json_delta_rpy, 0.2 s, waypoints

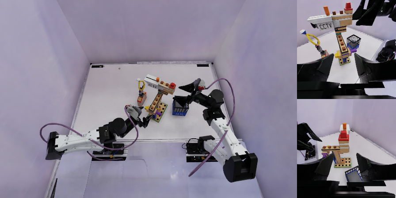R 255 -132 292, 49 87 6, 87 -48 -2, 81. L 155 51 252, 71 -70 -1, -70 -71 -1, 70. Camera -178 27 953, 51 1 -86, 0 -100 -2

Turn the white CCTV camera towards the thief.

{"right": {"position": {"x": 4.6, "y": 6.0, "z": -2.6}, "rotation": {"roll": 1.8, "pitch": -0.9, "yaw": -1.2}, "grip": 1.00}, "left": {"position": {"x": -0.5, "y": -0.3, "z": 0.0}, "rotation": {"roll": 0.1, "pitch": 0.1, "yaw": -0.3}, "grip": 0.86}}
